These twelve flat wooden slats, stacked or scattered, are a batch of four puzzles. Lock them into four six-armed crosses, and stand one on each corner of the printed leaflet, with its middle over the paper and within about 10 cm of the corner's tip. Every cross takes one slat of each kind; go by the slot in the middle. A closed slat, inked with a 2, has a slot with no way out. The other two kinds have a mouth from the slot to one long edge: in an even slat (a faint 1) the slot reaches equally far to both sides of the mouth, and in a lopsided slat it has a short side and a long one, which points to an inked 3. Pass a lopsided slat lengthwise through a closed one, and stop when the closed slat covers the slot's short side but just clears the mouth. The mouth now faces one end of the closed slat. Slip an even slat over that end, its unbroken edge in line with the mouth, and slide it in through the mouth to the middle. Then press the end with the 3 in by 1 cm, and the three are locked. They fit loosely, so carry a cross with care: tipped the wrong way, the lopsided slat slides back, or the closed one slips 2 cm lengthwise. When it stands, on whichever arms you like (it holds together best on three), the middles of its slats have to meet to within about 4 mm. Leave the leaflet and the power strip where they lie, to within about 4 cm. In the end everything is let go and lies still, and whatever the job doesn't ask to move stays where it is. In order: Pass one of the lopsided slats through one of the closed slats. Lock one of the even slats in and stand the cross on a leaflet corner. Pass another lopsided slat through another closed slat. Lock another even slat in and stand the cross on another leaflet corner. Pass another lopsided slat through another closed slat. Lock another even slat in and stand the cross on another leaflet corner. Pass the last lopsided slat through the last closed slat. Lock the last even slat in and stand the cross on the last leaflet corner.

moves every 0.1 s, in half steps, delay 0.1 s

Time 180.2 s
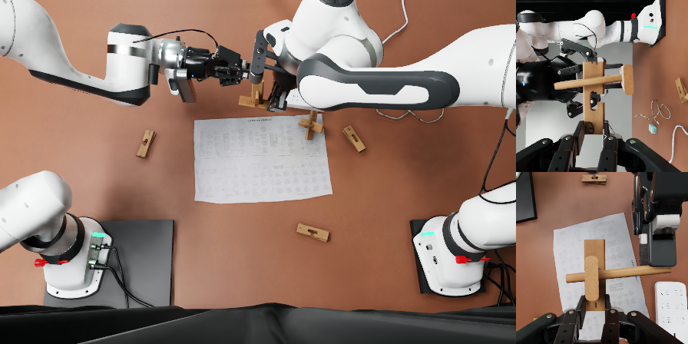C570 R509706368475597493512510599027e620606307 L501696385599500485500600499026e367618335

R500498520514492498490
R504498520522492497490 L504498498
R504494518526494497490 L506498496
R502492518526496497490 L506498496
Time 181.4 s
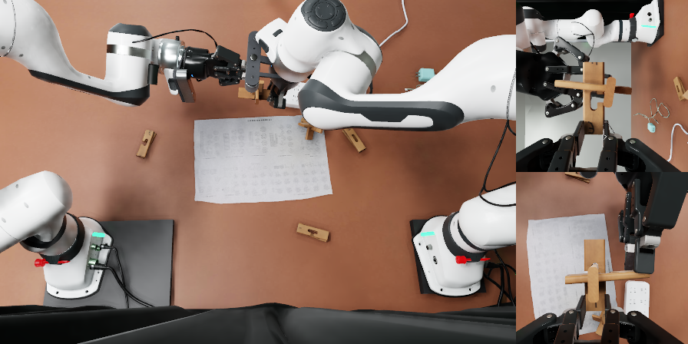C570 R509702372481597516505485599027e621606302 L501696386599501485499600500026e367618335

R502506502506500506490
R502506504506500504490
R502506502504500504490
R502504502
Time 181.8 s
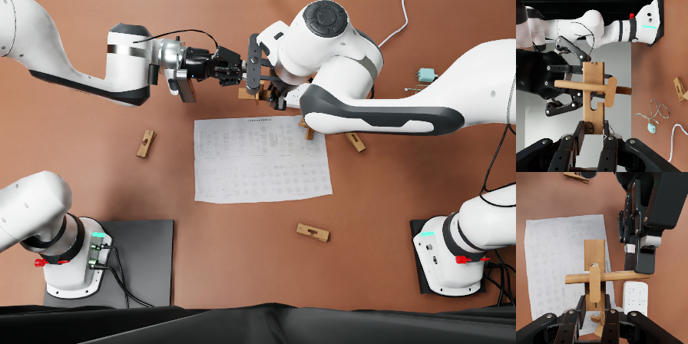C570 R509703372480596518505483598027e621606301 L501696385599501485499600500026e367618335

hold
hold
hold
hold
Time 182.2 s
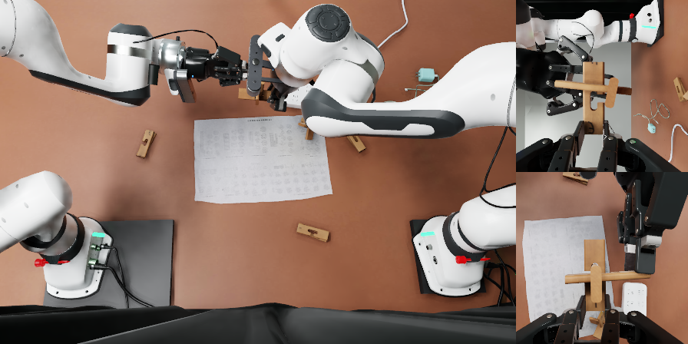C570 R509703372479596519505482598027e621606300 L501696385599501485499600500026e367618335

hold
hold
hold
hold
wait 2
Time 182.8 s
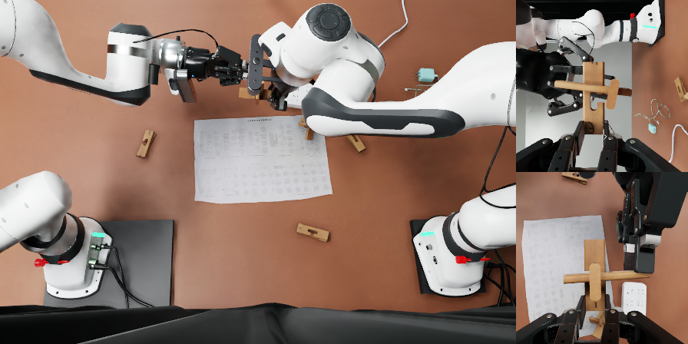C570 R510703373479596519506482598027e621605300 L501696385599500485500600500026e367618335

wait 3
R500498500500496500490
R500496502500492500490
R502496504500490500490
R502494504500490502490
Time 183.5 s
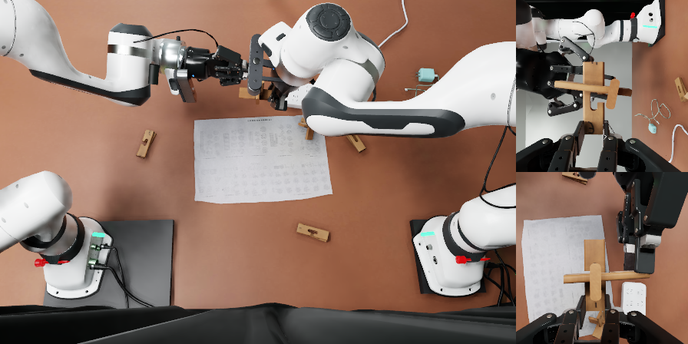C570 R510703373479596519505481598027e621605300 L501696385599500485500600500026e367618336

R500494502500494502490
R500494500
R500494500
R500494502
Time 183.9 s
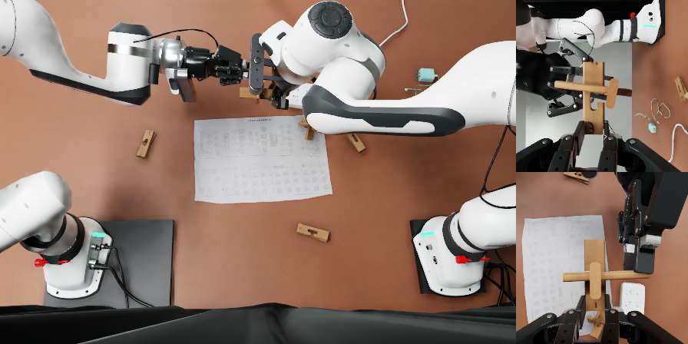C570 R510703374479596519503481598027e621605300 L501696386599500485500600500026e367618336

R500494504
R500496504
R500496504
R498496504
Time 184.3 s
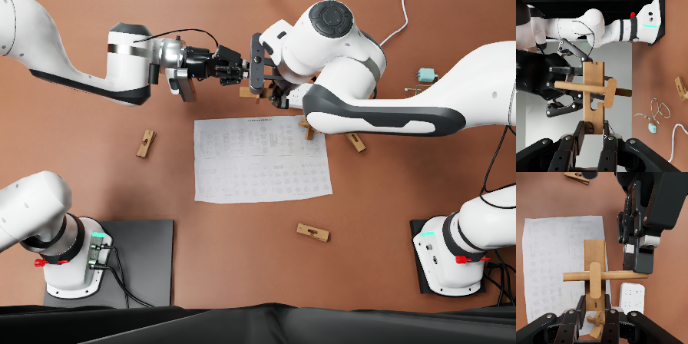C570 R510703374478596519502481598027e621605300 L501696386599500485500600500026e367618336

R498496506498498500490
R498494506
R498494506496498500490
R498494506
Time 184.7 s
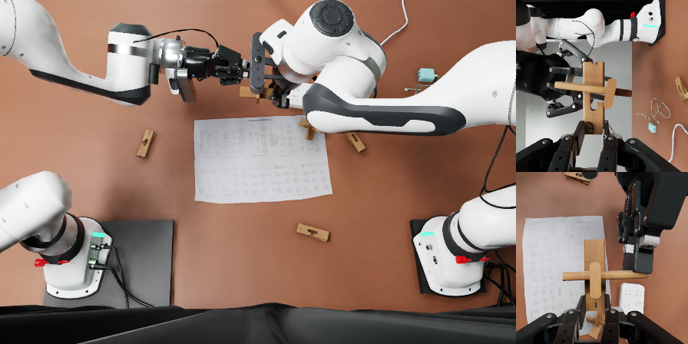C570 R510702374478596518502482598027e621605300 L501696386599500485500600500026e367618336

R498494502492500500490
R498492500490500500490
R498492500490500500490
R498494500490498498490
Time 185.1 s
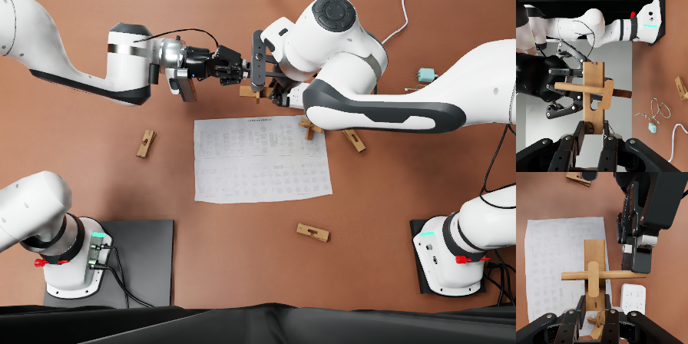C570 R510702374477596516502484599027e621605300 L501696386599500485500600500026e367618336

R498496500492498498490
R498498500494498498490
R498498500494500498490
R498500500494500498490
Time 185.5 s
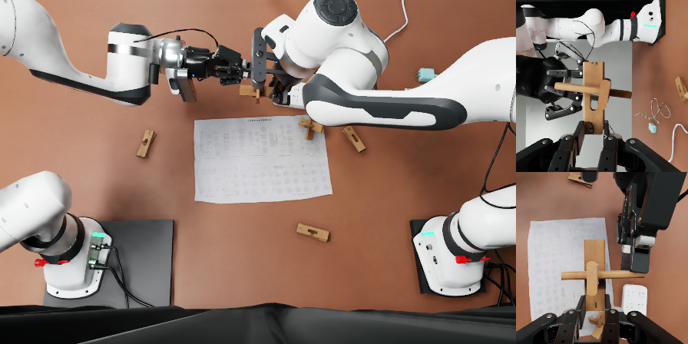C570 R510701374477596515502485599027e621605301 L501696386599500485500600500026e367618336

hold
hold
R498502502
hold
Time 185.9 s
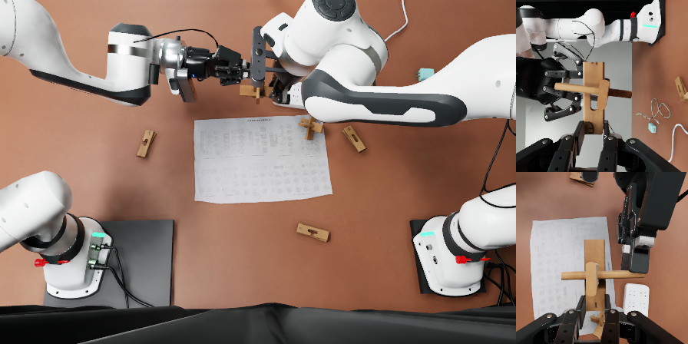C570 R510701374478597513502487599027e621606301 L501696386599500485500600499026e367618336

hold
hold
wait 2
R500498494496500500490
R500498486490500498490
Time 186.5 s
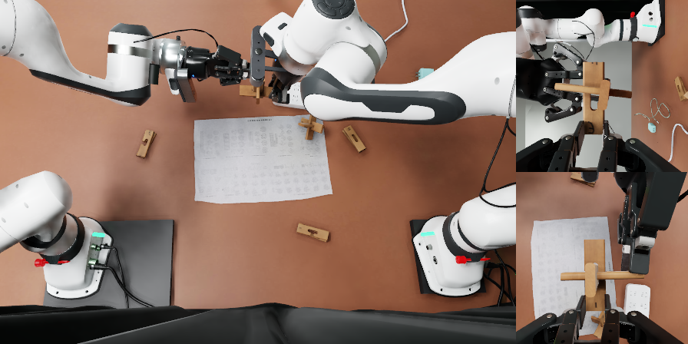C570 R510701374477597512502488599027e621606302 L501696386599500485500600499026e367618336

R500494486484498498490
R498490486478498499490
R498488494480498498490
R498486500482496498490 L498496504
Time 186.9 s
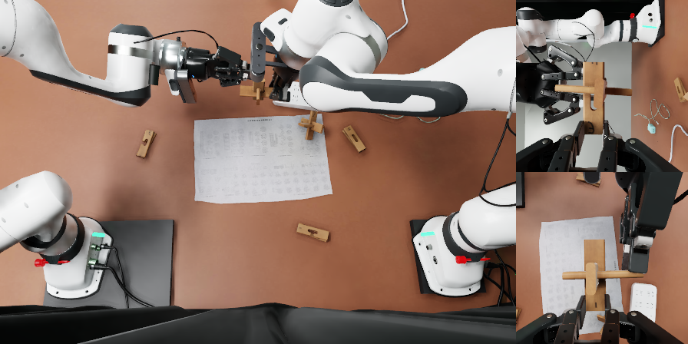C570 R510700373478597505502495600027e621606304 L501697385599500485500600499026e367618336

R500488502490498498490 L498496504
R500488504 L498496504
R502488502500500494490 L498496502
R502486500502500490490
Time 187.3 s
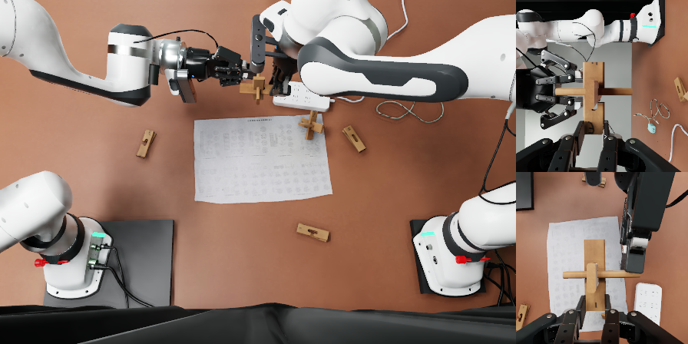C570 R510698374478598499501501600027e621606306 L501696385599500485500600499026e367618336

R500490500502500492490
R498494500504500494490
R496496500504502496490
R496498500504502496490
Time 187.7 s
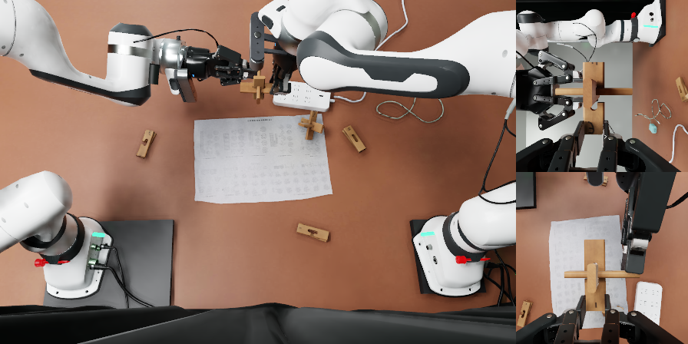C570 R510697374480598498500502600027e621606307 L501696386599500485500600500026e367618336

R496498500504502496490
R496498502504502496490
R498498506504502496490
R498498508
R498502510
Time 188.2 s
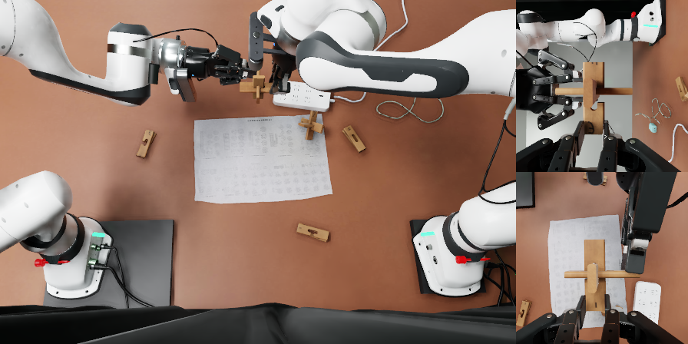C570 R510696374481598499500501600027e620607308 L501696386599500485500600500026e367618336

R498502514 L500502498
R498504516 L500502496
R500506518 L500502496
R500508516 L500504496
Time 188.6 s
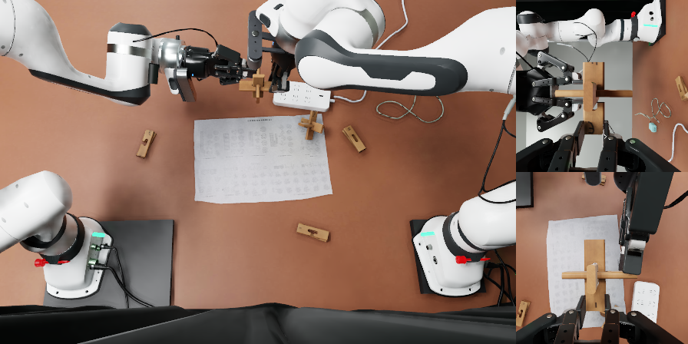C570 R510696375481598499499501600027e620607309 L501696386599500485500600500026e367618335

R502508516 L500502496
R502508510
R502506504
R504506504
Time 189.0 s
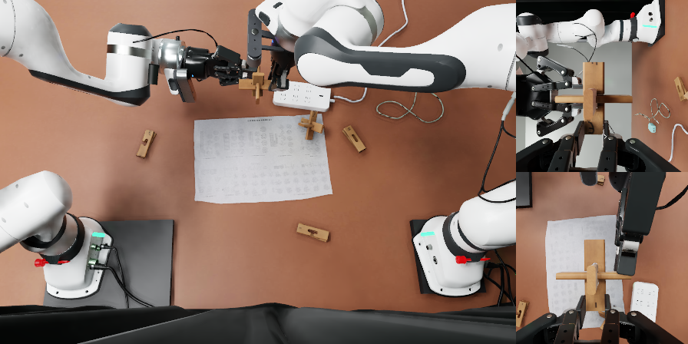C570 R510697376481598499499501600027e620607310 L501696386599500485500600500026e367618335

R504506504
R504506504
R504506504
R504506504
R502506502
R502506502
R502504502
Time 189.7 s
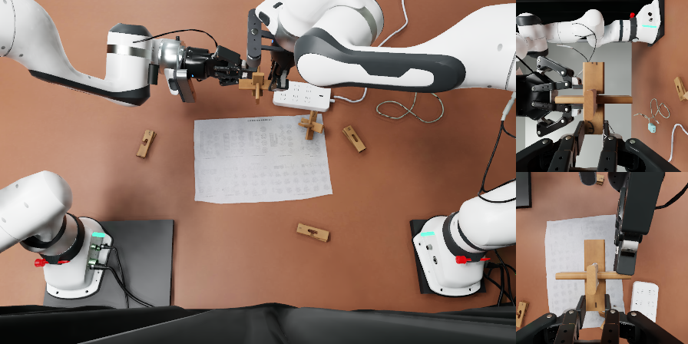C570 R510697376481598499500501600027e620607310 L501696386599500485500600500026e367618335

R502504502
R502504502
R502504502
R502504502
R502504502
R502504502 L502500500500500500519
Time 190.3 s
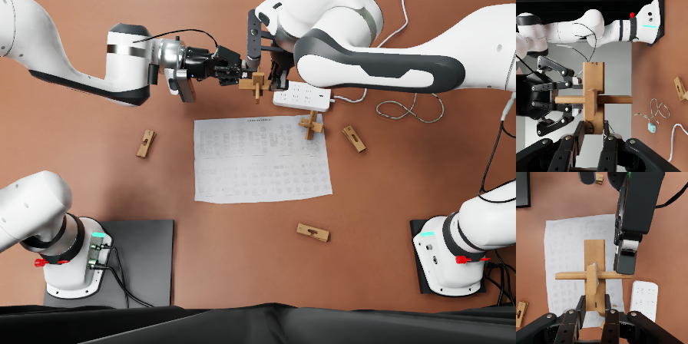C570 R510697376482598499500501600027e620607310 L501696386599500485500600500026e367618335

R502504502 L502500500500500500519
R502504502 L502500500500500500519
L502498500500500500513
R494496494 L502500500500500500505
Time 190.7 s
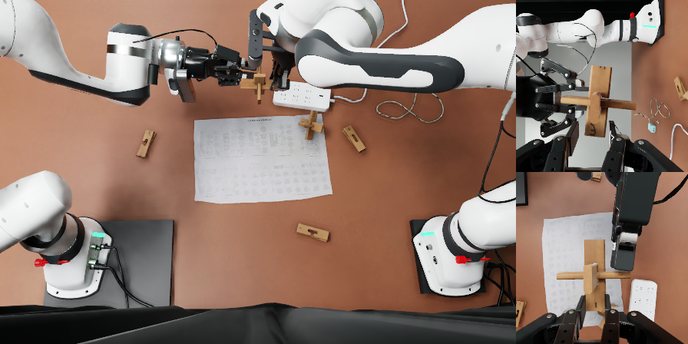C570 R511698377482598500501500600027e620607311 L501696386599500485500600500043e367618335

R494492494
R494494494
R496494496
R498494498
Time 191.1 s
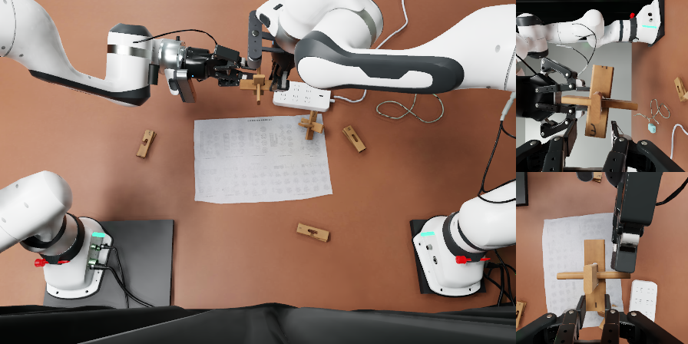C570 R510698377482598500501500600027e620607311 L501696385599500485500600500045e367618335

R498494498
R498494498
R500494498
R500496498
R500496498
hold
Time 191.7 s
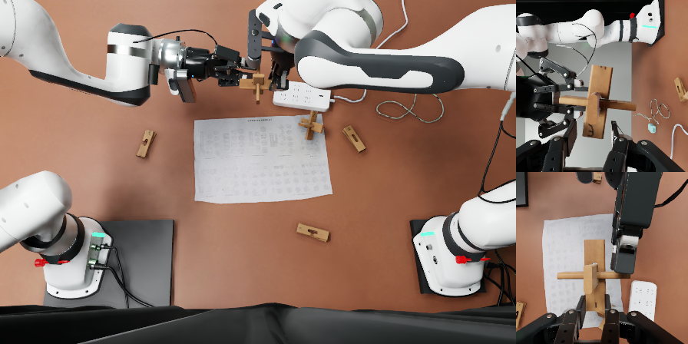C570 R510698377481598500501500600027e620607310 L501696385599500485500600500045e367618335

hold
L486500504
R502500496 L470500507
R502500496 L448500509
L430500510
L410502510
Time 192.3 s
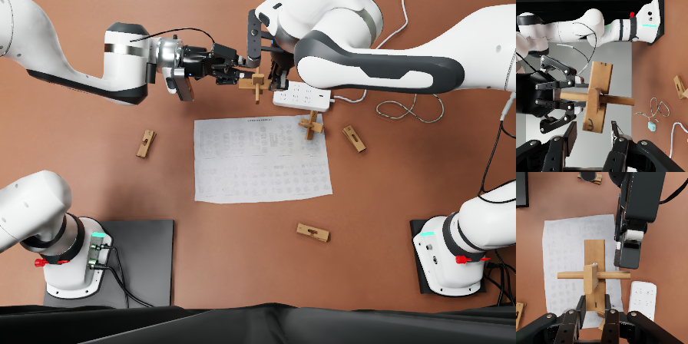C570 R510697377481598500500500600027e620607310 L498696387599500485500600500045e366618334

L398506508500502504500
L406506504
R496510492502496496490 L408514506502500514500
R486518484506494494490 L408522508503500522500
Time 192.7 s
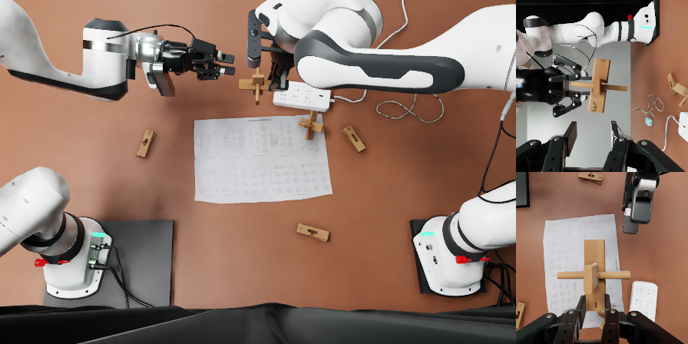C570 R510697376481598500500500600027e620607310 L485696390599501485499600500045e364615330

R480526480508492494490 L408526510505502530500
R467542473514486488490 L408534514507502538500
R459556467520482484490 L408540518509502542500
R457554471518482486490 L426536514507502536500
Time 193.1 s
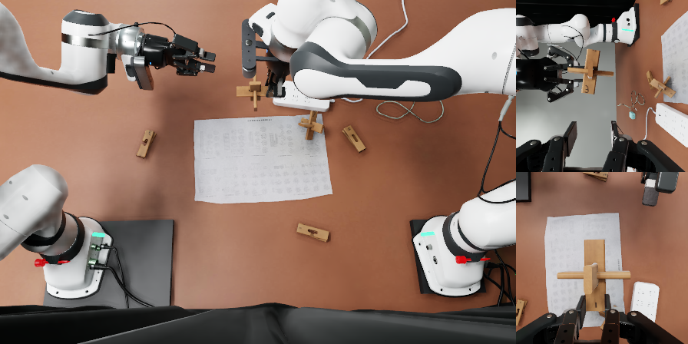C570 R508700372485599502496497600027e619608311 L472700394598514485486599503045e366612323

R447558467522478485490 L428538518507502540500
R441560469526474485490 L426542522509502544500
R448546481520480490490 L442534521507500534500
R443548475522478489490 L440540521509498538500
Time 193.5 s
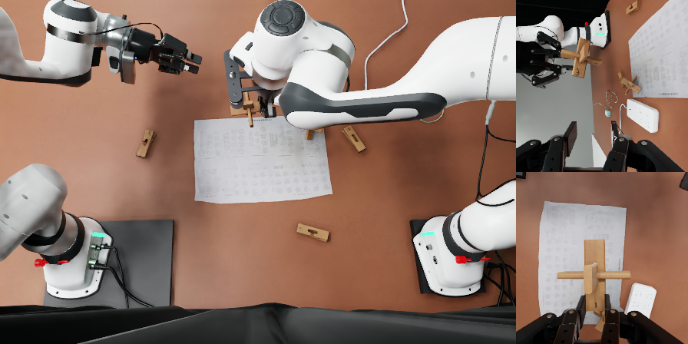C570 R503707366494599512485487598027e615609314 L462706396593533485467594507045e372609317

R441550477526474487490 L434550518509498544500
R439556471532470483490 L426560510511500550500
R437560465534468483490 L422562504511500554500
R437562465534468483490 L422564494513500556500
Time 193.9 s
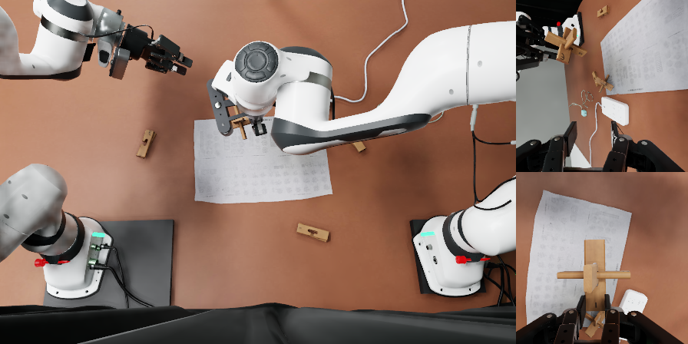C570 R497713361499597524471477593027e610612318 L454712398584552486449585511045e377607312

R437562467536468485490 L420568486513498556500
R437564469538466487490 L419574476513498558500
R437564469538466487490 L419578468511500560500
R435568468538466489490 L421580460511500560500
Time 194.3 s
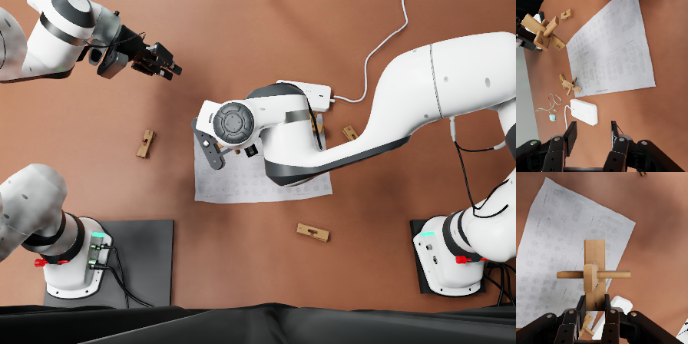C570 R491720354501591541454464581027e602617320 L444719397569572489430570515045e386607305

R435568466540466491490 L423578458511500560500
R433574462540466493490 L421580454513500560500
R431578460540466495490 L419580452513502562500
R431586458538468495490 L419580452513502560500
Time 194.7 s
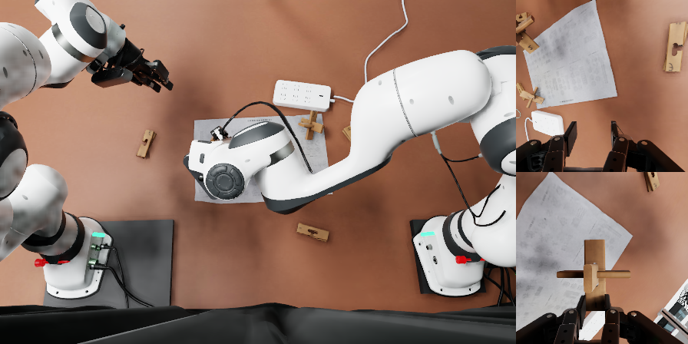C570 R484728349497582557440453564027e594622319 L435729392548588492414548519045e398608295

R433590458536468497490 L421578454511502556500e600544426
R441582463530474499490 L429566462509500546500e589544438
R449586471524480499490 L427570464509500544500
R457590477518484500490 L423576466509500544500
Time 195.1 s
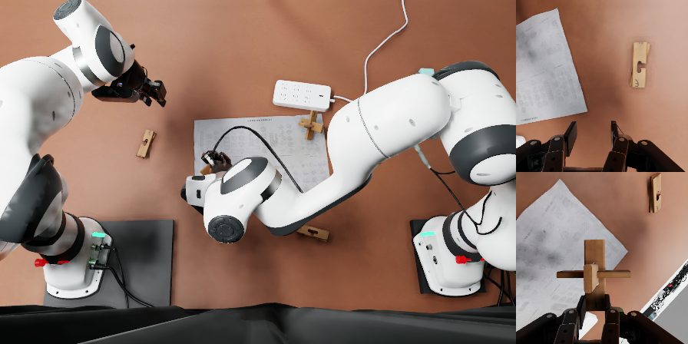C570 R477738343491572569431445548027e585628318 L428738385526597495406526522045e409613286

R462588483514486502490 L425578468509500542500
R468586487510490502490 L431586470507502536500e570546484
R474576489508492502490 L441586475505502528500e566544498
R476566489506492502490 L450582483503500522500
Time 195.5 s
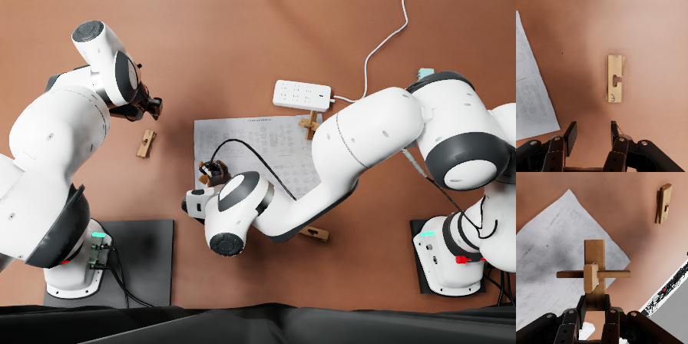C570 R475748342488568572429443542027e579634317 L420748380508600499403508523045e418618280

R478552489506492502490 L460564491502500514500
R480544488504492502490 L472556497502502508500
R482538488504494502490 L482550500e533522521
R482536486504492502490 L488548500e531522523
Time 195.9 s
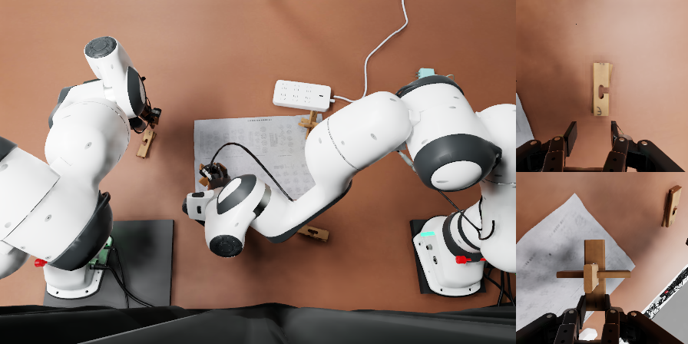C570 R474754342489568572429443542027e576638318 L416756378500600499402500521045e424623281

R482534486506492502490 L490542502
R484534486506492502490 L490536504
R484536486504492502490 L494526506
R484540486504492502490 L496518508
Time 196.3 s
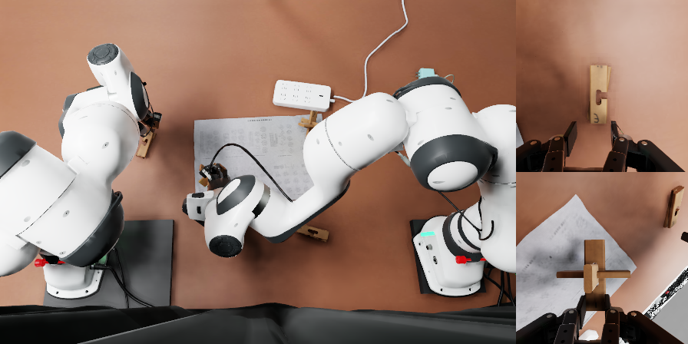C570 R474755342489568572429443542027e576639318 L415761377499600499402500521045e428625283

R484536486504492502490 L498512508
R484536486504492502490 L500512508e512510506
R484536484504492502490 L500512508e514512504
R482534484506492502490 L500512506
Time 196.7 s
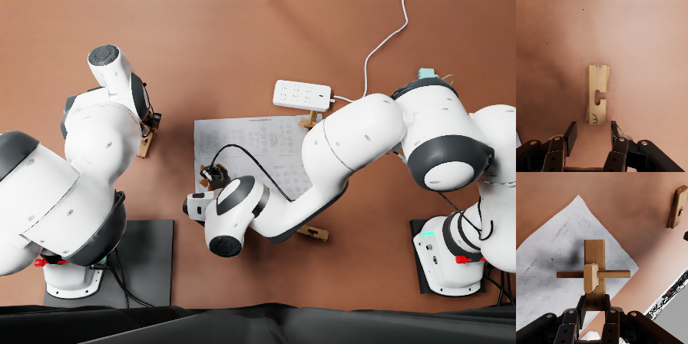C570 R474757342489568572429444543027e575640318 L415762378499600500402500521045e428626283

R482532484506492502490 L498510504
R484530486506492502490 L498506502
R484526486504492502490
R486524488504492502490
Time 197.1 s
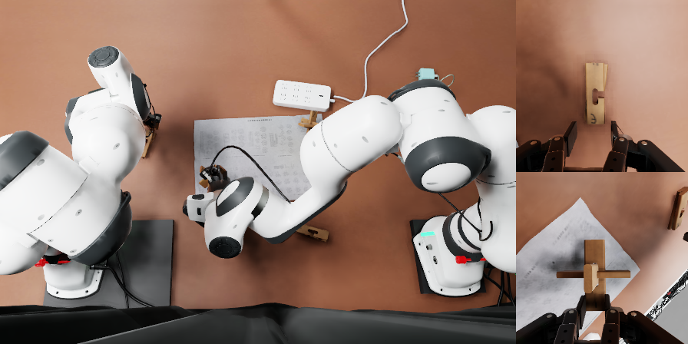C570 R474758342489568572430443543027e574641318 L414763378499600500403499523045e430627284

R486524486504492502490
R486524486504492502490
R488524486504492502490
R490518490502494502490
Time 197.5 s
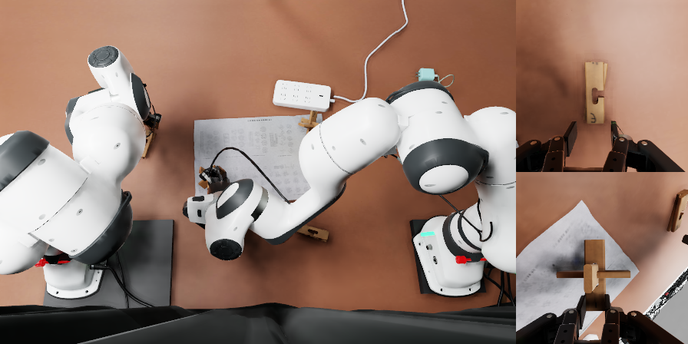C570 R473759341488567573429442541027e574641318 L414763379500600500403500523045e430627284

R492510494
R496504498
R498504498
R500504500
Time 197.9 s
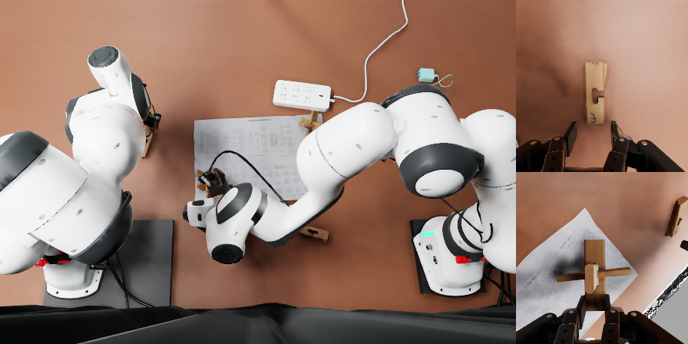C570 R472761340486566574429441539027e573643317 L414763379500600500403500523045e430627284

R502504500
R502504500
R502504498
R502504498
R502504498
R502504498
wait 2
R502502498498500498519
R502502498498500498519
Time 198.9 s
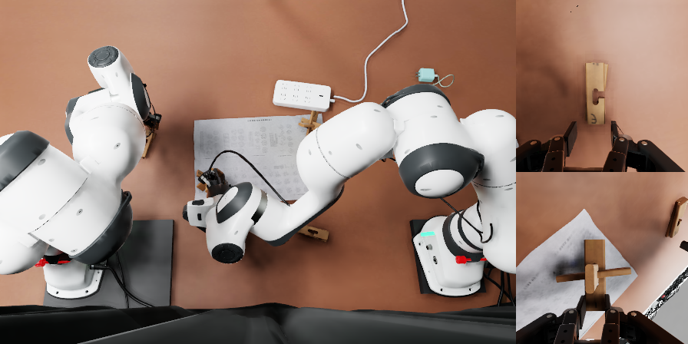C570 R472761341485566574429441539027e573643317 L414763378500600500403500523045e430627284

R502502498498500498519
R504498502500500498511
R502490506
R500486506
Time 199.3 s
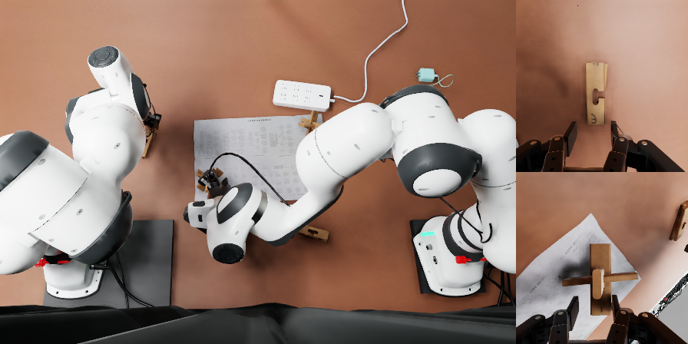C570 R472763340485567573428442539046e572643317 L414763378500600500403500523045e430627284

R500486504
R500486502
R500488500
R502490500
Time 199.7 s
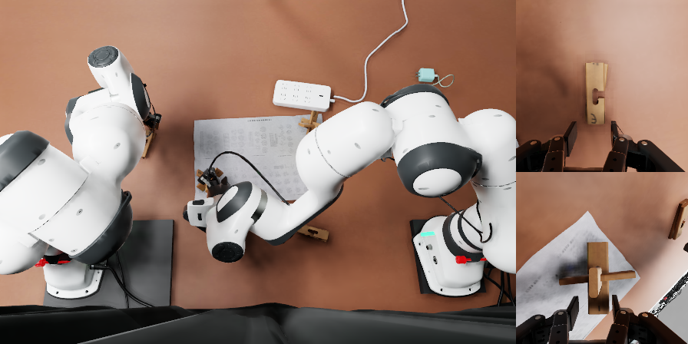C570 R472762340485567573428442539046e572643317 L414763378500600500403500523045e430627284

R504494500
R506498500
R506500500
R506500500
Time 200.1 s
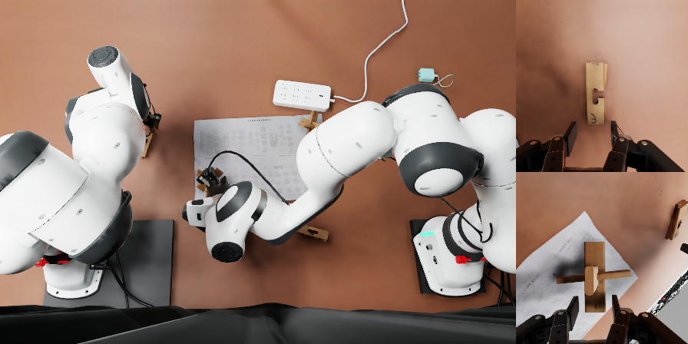C570 R471761340485567573428442539046e573643317 L414763378500600500403500523045e430627284

R506500500
R506500500
R506500500
R506502500
R506492490
R506484482
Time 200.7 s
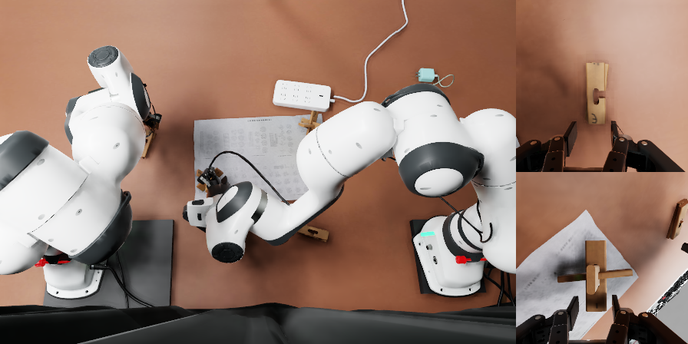C570 R472761340485567573428442538046e573642317 L414763378500600500403500523045e430627284

R509464462
R513450448
R515438440
R515434444 Le510510492
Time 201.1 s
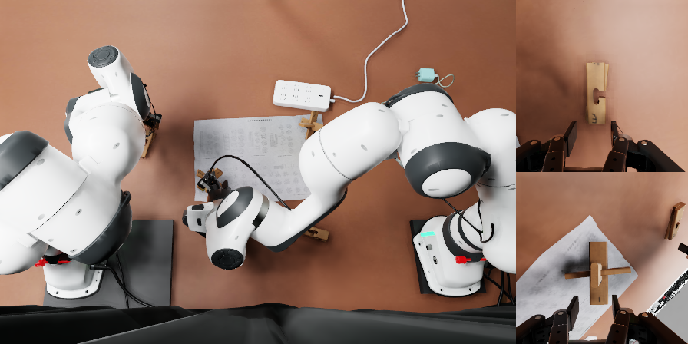C570 R473757335486568572428443540046e574640315 L414763378500600500403500523045e430627284

R513440452 Le510512492
R511450462
R507460472 L496500502
R506468480 L496500504
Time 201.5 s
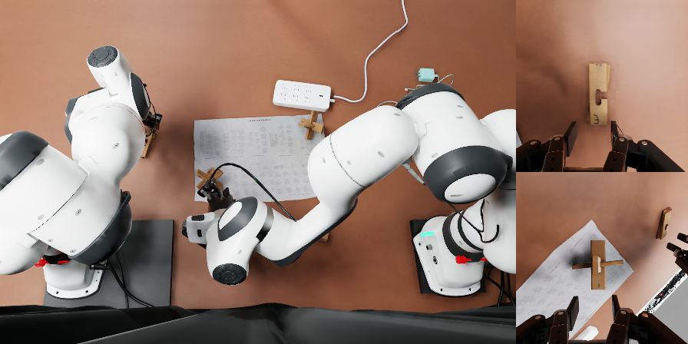C570 R475749327486567572428443539046e577635312 L415763378501600500403501523045e430627284

R504472484 L494500504
R502476488 L496500504
R502478488 L498500502
R500478488
